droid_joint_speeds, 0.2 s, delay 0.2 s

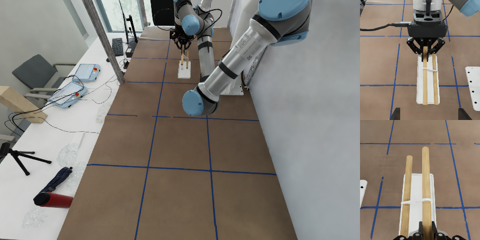R joints 39 -58 114 -80 124 -14, 408 -71 261, 1 43 -90, 100 -2 1, 17. L joints -52 -134 -124 -74 -137 22, 411 100 434, -1 -42 -91, -100 1 1, 87. Camera 380 1056 917, 3 -57 -82, -100 -4 -1

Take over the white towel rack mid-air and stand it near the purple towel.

[0.22, -0.24, -0.12, 0.22, 0.19, -0.19, 1.00, 0.00, 0.00, 0.00, 0.00, 0.00, 0.00, 0.00]
